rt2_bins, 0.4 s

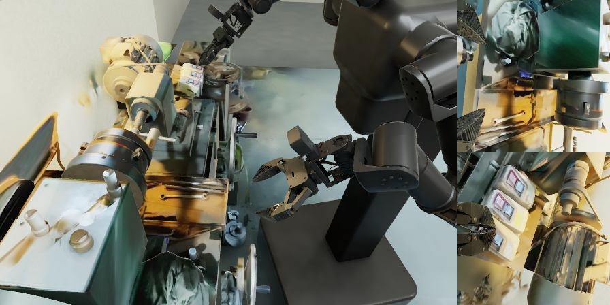R 393 -542 176, 70 13 -70, 19 -98 0, 0. L 371 222 196, 79 -14 -60, -16 -99 2, 95. Camera 516 666 790, -15 -71 -68, -98 19 2

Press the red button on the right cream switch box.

0 128 128 124 128 128 128 255 128 128 128 128 128 128 0
